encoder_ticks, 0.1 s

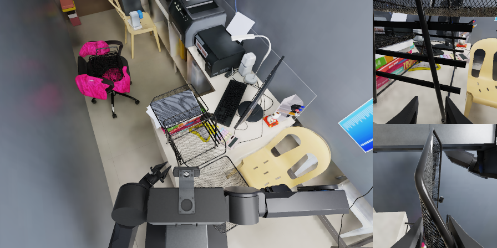R joints -24 82 104 -89 30 -77 -73, 71 -333 168, -26 96 0, 2 1 100, 29. L joints -25 -16 -1 110 8 -39 9, 269 107 116, 70 -71 1, -71 -70 -1, 30. Camera -105 2 1251, 50 0 -87, 0 -100 0
1774,2984,3229,1034,2388,1175,1219,29,1767,1870,2032,3294,2140,1604,2146,30

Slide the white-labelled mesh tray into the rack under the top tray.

1747,2972,3211,1022,2366,1195,1216,0,1764,1871,2032,3295,2140,1605,2143,30
